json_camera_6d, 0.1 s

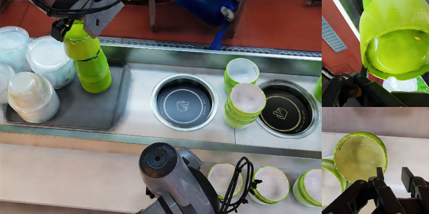R 39 254 778, 13 47 87, -99 2 13, 36. L -276 -230 818, -40 26 88, -47 77 -44, 82. Camera 961, 0 -48 -88
{"right": {"position": [0.039, 0.254, 0.778], "rotation": [-0.042, 0.882, -0.470, -0.991, 0.023, 0.132], "gripper": 0.036}, "left": {"position": [-0.276, -0.230, 0.818], "rotation": [0.788, 0.587, 0.184, -0.467, 0.766, -0.442], "gripper": 0.082}}

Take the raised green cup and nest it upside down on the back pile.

{"right": {"position": [0.041, 0.256, 0.779], "rotation": [-0.049, 0.874, -0.484, -0.989, 0.026, 0.146], "gripper": 0.035}, "left": {"position": [-0.266, -0.230, 0.814], "rotation": [0.800, 0.572, 0.182, -0.462, 0.780, -0.423], "gripper": 0.043}}
